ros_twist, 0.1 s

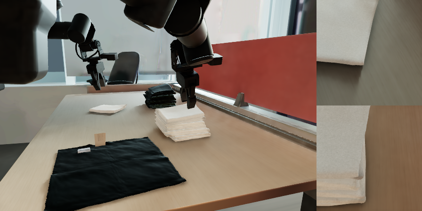R 488 70 134, 18 28 -94, 3 -96 -28, 45. L 181 491 152, 18 14 -97, -47 -86 -21, 47. Camera 163 -649 296, 27 94 -22, 96 -28 0

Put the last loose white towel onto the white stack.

right_twist: {linear: {x: -0.025, y: -0.025, z: 0.016}, angular: {x: -0.06, y: 0.02, z: 0.16}}
right_gripper: {position: 0.046}
left_twist: {linear: {x: 0.003, y: 0.012, z: -0.052}, angular: {x: -0.07, y: 0.03, z: -0.01}}
left_gripper: {position: 0.047}
